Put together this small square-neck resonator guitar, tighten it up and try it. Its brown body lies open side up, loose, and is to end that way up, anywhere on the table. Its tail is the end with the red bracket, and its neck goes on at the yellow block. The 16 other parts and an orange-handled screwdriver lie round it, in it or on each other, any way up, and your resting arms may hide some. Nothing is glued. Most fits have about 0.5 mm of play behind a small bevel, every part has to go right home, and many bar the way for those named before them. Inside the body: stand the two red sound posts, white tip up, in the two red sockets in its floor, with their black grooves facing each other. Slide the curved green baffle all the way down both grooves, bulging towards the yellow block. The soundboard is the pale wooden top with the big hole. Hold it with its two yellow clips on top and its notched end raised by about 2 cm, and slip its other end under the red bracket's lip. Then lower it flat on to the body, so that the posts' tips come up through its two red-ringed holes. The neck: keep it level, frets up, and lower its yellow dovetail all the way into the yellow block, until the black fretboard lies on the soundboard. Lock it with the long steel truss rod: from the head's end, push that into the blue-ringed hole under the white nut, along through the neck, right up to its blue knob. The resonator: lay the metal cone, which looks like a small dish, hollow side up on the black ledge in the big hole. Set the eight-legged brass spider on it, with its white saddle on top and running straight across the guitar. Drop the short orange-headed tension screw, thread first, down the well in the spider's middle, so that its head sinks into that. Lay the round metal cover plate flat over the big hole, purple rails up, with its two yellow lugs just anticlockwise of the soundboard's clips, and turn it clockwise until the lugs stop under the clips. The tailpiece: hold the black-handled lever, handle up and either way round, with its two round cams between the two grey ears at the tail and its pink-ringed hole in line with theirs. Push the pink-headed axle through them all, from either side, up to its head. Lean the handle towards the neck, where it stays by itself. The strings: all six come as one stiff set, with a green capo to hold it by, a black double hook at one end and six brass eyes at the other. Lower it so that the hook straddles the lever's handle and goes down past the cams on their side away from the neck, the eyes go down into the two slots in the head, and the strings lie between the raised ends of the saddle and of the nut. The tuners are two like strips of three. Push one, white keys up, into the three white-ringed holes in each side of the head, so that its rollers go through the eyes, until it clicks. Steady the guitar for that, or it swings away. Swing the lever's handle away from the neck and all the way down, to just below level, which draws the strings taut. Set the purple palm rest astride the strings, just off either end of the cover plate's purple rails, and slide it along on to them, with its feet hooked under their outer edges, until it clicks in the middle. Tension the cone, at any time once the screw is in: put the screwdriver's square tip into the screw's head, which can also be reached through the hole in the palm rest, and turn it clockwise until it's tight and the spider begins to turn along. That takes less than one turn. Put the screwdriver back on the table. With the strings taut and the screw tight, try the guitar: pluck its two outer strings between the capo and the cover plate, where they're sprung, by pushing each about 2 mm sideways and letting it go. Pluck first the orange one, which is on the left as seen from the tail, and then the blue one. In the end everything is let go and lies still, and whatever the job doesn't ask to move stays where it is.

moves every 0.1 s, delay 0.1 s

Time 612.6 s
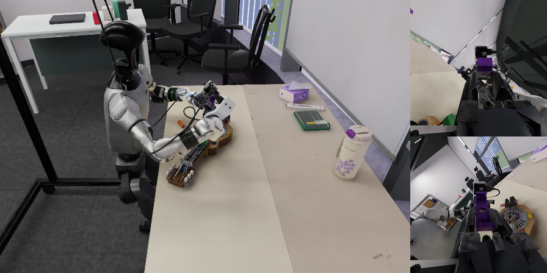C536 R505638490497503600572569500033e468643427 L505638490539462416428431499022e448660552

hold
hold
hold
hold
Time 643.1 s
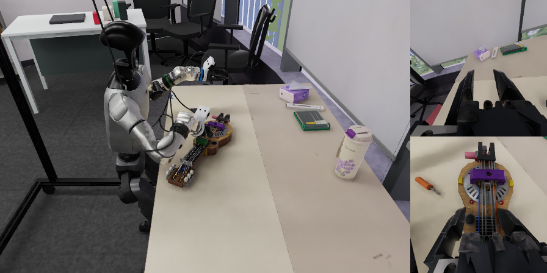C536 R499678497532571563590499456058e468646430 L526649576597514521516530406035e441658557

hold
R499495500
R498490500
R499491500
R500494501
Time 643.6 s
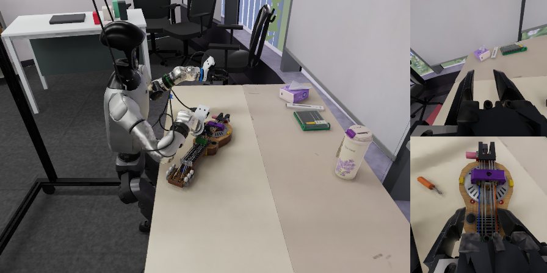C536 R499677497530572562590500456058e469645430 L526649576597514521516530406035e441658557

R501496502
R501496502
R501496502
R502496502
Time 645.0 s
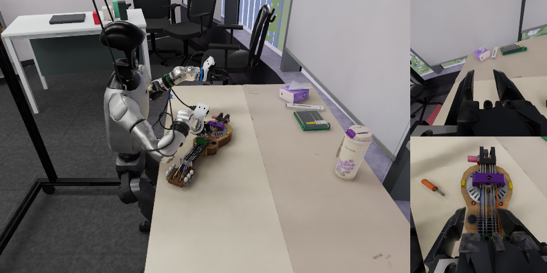C536 R498675497530571564590500457058e469645430 L526649576597514521516530406035e441658557

hold
R506501497
R510502495
R510501495
R508504496
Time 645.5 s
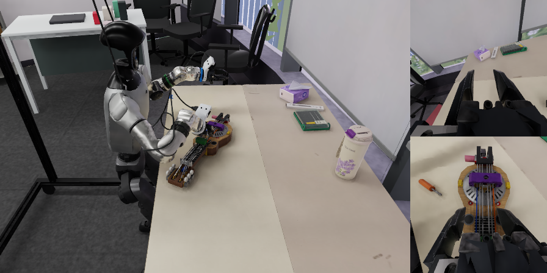C536 R501676496531571563590500456058e469644429 L526649576597514521516530406035e441658557

R506505497
R505505497
R504505497
R503505498
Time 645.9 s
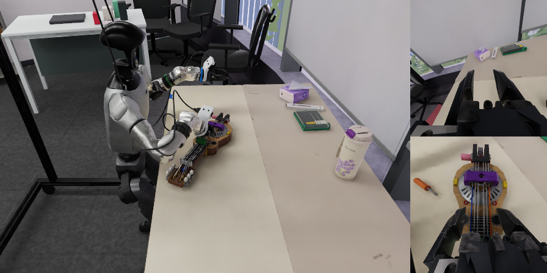C536 R503677496531571563590500457058e469644429 L526649576597514521516530406035e441658557

R504505497
R504504497
R504502497
R504501497
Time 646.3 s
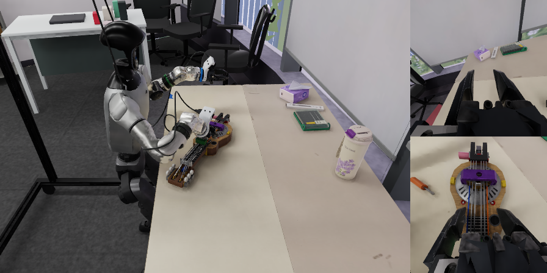C536 R504678495530571563590500456058e469644429 L526649576597514521516530406035e441658557

R503501498
R502500499
hold
hold
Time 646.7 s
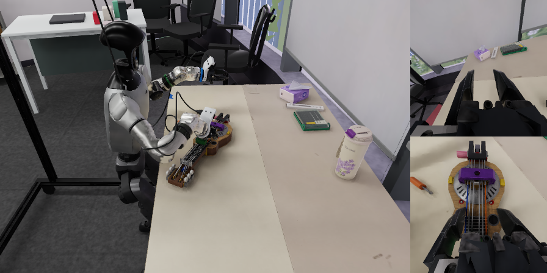C536 R504678495530571563590500456058e469644429 L526649576597514521516530406035e441658557

hold
R502500499
R503500498
R502500498
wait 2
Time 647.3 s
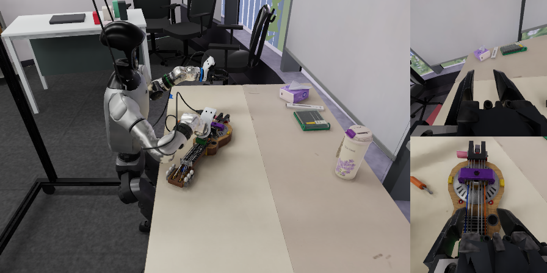C536 R505678494530571564590501457058e469643429 L526649576597514521516530406035e441658557

hold
R501493499
R500486500
R499475500
R499468500
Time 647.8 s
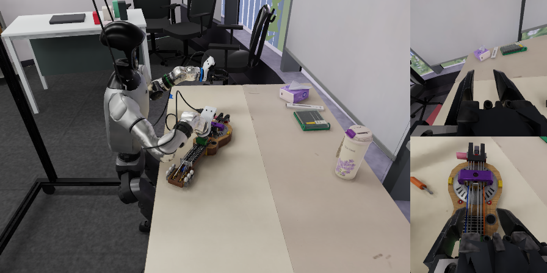C536 R506674494531571563590499456058e470641429 L526649576597514521516530406035e441658557

R496463499
R495461498
R494460497
R494460496
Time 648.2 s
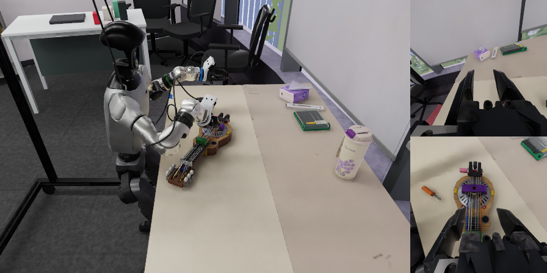C536 R505660493532571563590498457058e473635429 L526649576597514521516530406035e441658557

R494461496
R495461496
R495476498501500503500
R496490498501500503500e499488497
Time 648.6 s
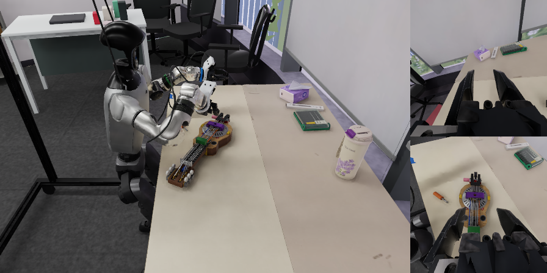C536 R505647492532571563590498457058e474627429 L526649576597514521516530406035e441658557

R497500500e498495496
hold
R497501503
R498500502
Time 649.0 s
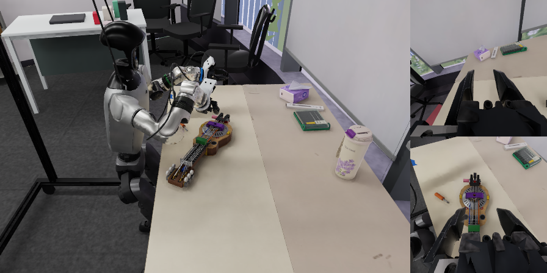C536 R504647492532571563590499456058e474625428 L526649576597514521516530406035e441658557

hold
hold
hold
hold
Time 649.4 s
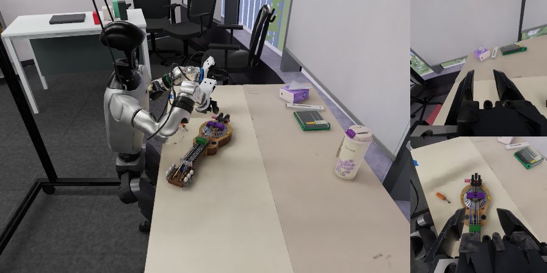C536 R504647492531571563590500456058e474625429 L526649576597514521516530406035e441658557

hold
hold
hold
hold
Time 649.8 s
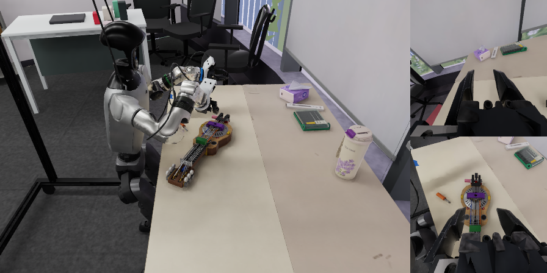C536 R504647492531571563590500456058e474625429 L526649576597514521516530406035e441658557

hold
hold
hold
hold
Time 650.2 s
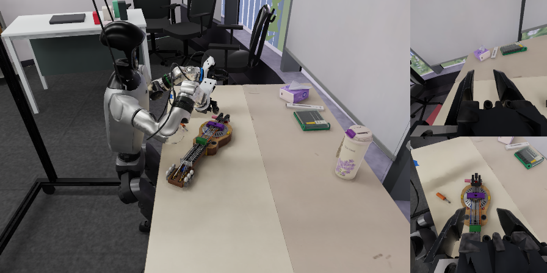C536 R504647492531571563590500456058e474625429 L526649576597514521516530406035e441658557

hold
hold
hold
hold
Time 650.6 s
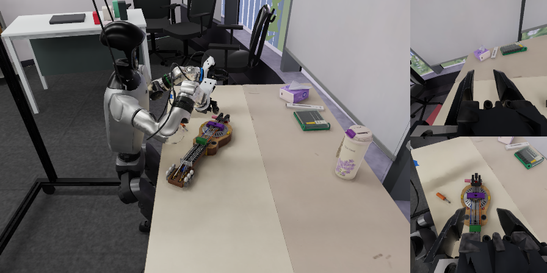C536 R504647492531571563590500456058e474625429 L526649576597514521516530406035e441658557

done
